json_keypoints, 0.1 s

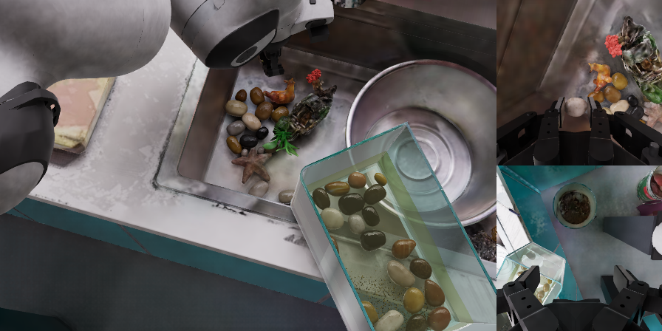R 333 -306 500, -1 -1 -100, -100 0 1, 85. L 701 178 118, 10 7 -99, -68 -72 -12, 28. Camera 297 -77 1031, 24 17 -96, 59 -81 0
{"right": {"points": [333.6, -304.3, 620.4, 385.3, -305.8, 500.1, 280.4, -306.0, 500.8]}, "left": {"points": [689.4, 170.3, 237.0, 685.2, 161.2, 115.0, 717.6, 195.8, 120.7]}}

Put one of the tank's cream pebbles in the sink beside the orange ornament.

{"left": {"points": [695.9, 170.3, 191.7, 702.2, 175.3, 71.5, 715.9, 189.6, 74.5]}}
